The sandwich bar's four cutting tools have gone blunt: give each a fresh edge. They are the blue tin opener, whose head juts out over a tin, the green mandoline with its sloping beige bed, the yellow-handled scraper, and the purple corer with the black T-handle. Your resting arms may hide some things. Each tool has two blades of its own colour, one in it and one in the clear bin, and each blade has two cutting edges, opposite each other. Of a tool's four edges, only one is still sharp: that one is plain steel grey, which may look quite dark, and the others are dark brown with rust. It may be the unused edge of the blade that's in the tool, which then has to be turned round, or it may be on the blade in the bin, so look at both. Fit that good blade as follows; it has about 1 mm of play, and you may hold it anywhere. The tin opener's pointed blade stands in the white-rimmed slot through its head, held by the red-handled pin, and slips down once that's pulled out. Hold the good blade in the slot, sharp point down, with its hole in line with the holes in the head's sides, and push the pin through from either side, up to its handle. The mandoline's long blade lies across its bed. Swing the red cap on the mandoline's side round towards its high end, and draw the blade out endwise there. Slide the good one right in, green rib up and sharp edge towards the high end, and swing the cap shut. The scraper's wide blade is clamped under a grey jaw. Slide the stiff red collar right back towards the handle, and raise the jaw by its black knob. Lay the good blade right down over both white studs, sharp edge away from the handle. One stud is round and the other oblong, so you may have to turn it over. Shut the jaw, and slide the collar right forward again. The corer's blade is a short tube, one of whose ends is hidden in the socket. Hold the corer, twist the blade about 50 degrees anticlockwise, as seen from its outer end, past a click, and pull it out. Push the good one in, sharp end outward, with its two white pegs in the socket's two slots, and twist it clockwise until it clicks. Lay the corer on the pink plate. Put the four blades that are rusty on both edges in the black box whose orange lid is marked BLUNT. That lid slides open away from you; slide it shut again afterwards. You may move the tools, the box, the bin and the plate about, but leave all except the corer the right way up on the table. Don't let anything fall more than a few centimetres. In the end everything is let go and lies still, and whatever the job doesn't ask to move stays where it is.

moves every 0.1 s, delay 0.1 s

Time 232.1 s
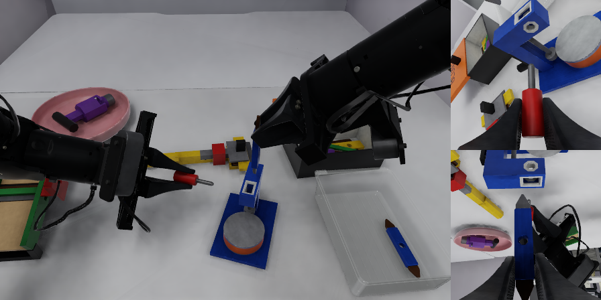C542 R512560321433571520473501404016 L489586328587545521480571432015

R498505493497498501490
R499504493
R499504493
R499504494
R499503495
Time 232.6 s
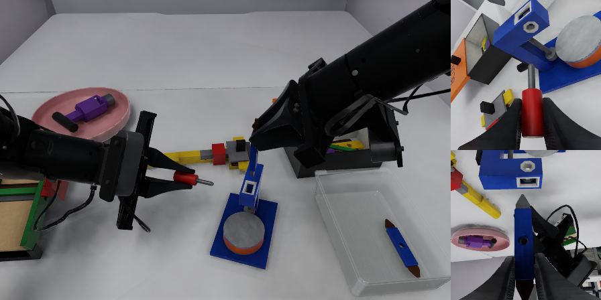C542 R512560321432571519473501404016 L489586328587545521480571432015

R500502496
R500501497
R500500498
hold
hold
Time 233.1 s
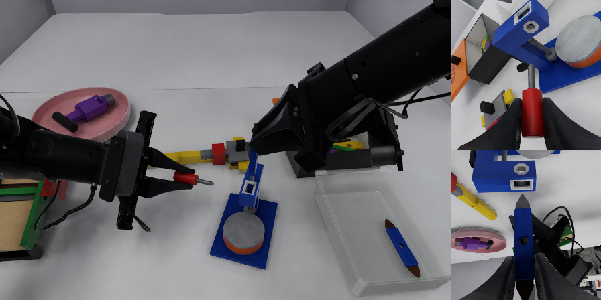C542 R511561320432571517474499403016 L489586328587545521480571432015

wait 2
R500502501
R501505502500501500490
R500508502
R500509502501501501490
R501507504
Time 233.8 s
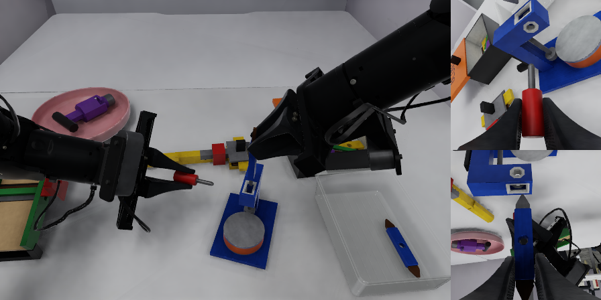C542 R511563319431571516475497403016 L489586328587545521480571432015

R501507504
R502507506
R502507506
R502506505
R502506505
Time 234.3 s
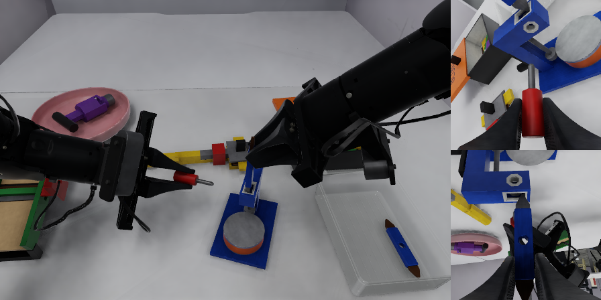C542 R511565318430570515476497403016 L489586328587545521480571432015

R502505504
R502503504
R502501504
R502501504
R502501504
R502501504
R502501503
R502501502
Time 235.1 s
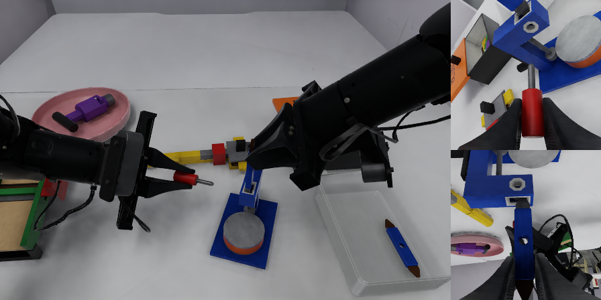C542 R511567319431570516475498403016 L489586328587545521480571432015

R501500502
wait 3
R500502501
R500504501
R501506501
R501508500
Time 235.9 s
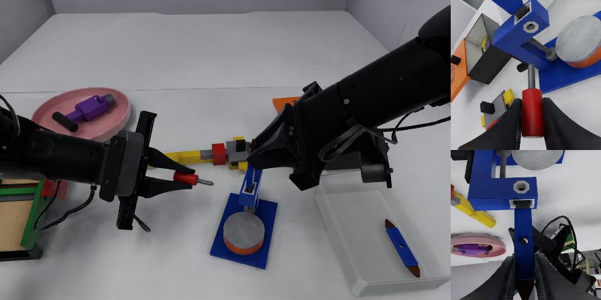C542 R511567320431570517474498403016 L489586328587545521480571432015

R501507500
R500507500
R500508500
R500508500
R500509500
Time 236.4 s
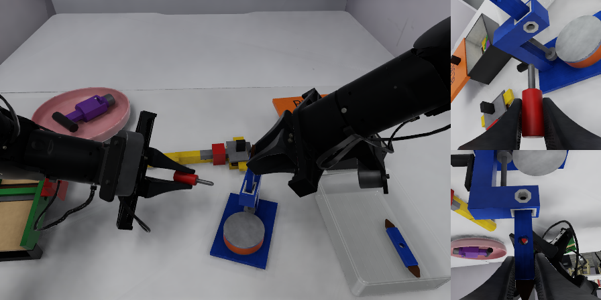C542 R511570320431570517474498403016 L489586328587545521480571432015

R500509500
R500508500
R501508500
R501509501
R500508501
